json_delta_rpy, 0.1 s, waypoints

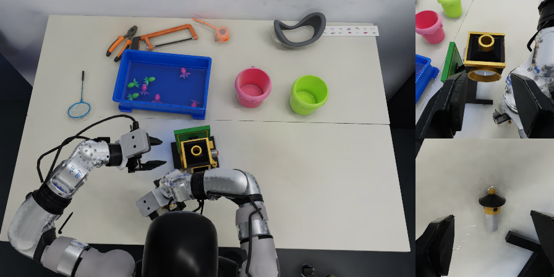R 202 78 69, -12 18 -98, 82 57 0, 76. L 274 76 302, 23 -80 -56, -97 -25 -4, 41. Camera 24 -32 1079, 35 0 -94, 2 -100 1

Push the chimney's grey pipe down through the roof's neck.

{"right": {"position": {"x": 5.0, "y": -0.3, "z": -4.5}, "rotation": {"roll": -0.4, "pitch": -0.9, "yaw": 0.6}, "grip": 0.93}, "left": {"position": {"x": 0.2, "y": 0.1, "z": 0.5}, "rotation": {"roll": -0.1, "pitch": 0.2, "yaw": 0.0}}}
